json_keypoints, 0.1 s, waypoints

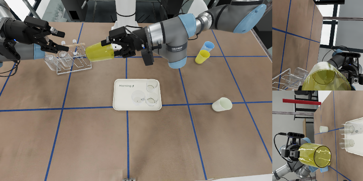R 439 -237 364, 5 96 -28, -7 -28 -96, 75. L 464 -77 351, 4 -95 -31, 14 -30 94, 75. Camera 807 4 704, -41 7 -91, 6 100 5
{"right": {"points": [432.2, -351.5, 397.6, 442.0, -223.4, 408.9, 435.4, -249.9, 318.3]}, "left": {"points": [458.5, 37.5, 387.9, 470.6, -90.7, 395.8, 457.0, -62.3, 306.2]}}

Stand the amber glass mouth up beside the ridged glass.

{"right": {"points": [417.5, -361.8, 397.8, 431.1, -233.8, 390.6, 421.2, -272.3, 305.1]}, "left": {"points": [457.6, 47.2, 384.5, 471.5, -71.1, 353.7, 459.6, -47.5, 306.0]}}
